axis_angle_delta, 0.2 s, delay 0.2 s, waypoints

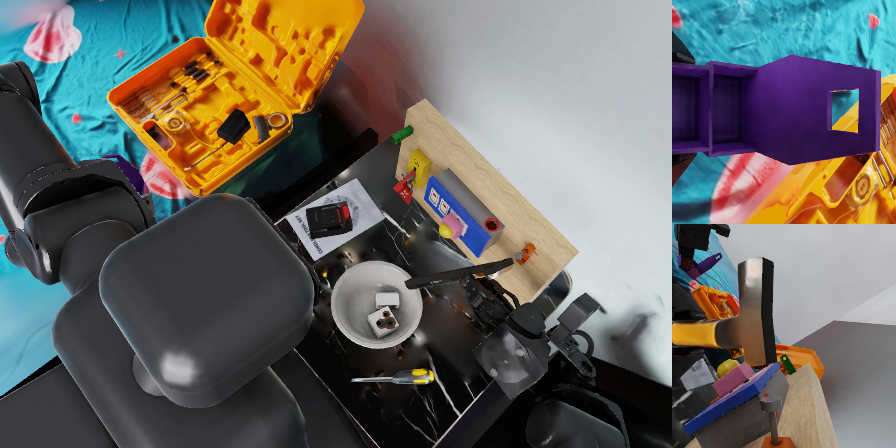R 436 -97 188, 10 99 -2, 85 -10 -52, 18. L 79 514 18, 35 54 -76, 83 -55 -1, 61. Camera 33 -205 1086, 30 34 -89, 75 -66 0

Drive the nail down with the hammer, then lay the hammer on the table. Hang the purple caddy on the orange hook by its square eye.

right position: 0.6 0.1 0.1; rotation: 0.53 -0.54 0.65 1.5; gripper: 0.0
left position: 0.0 0.0 0.0; rotation: -0.64 -0.76 0.13 0.6; gripper: 2.0
